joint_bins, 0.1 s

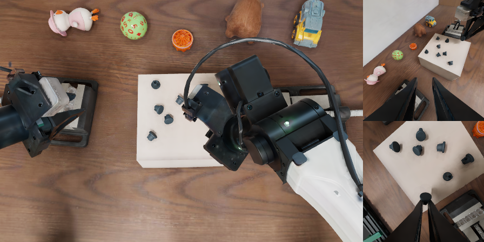R joints 29 90 69 -52 -10 -24, 283 -60 146, 17 29 -94, 82 -57 -3, 10. L joints 11 73 54 -39 48 56, 313 188 214, 50 -64 -58, -82 -56 -10, 27. Camera 151 -2 712, 27 1 -96, 3 -100 -1

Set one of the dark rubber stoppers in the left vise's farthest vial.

120 141 138 126 104 92 15 112 132 127 142 129 123 78
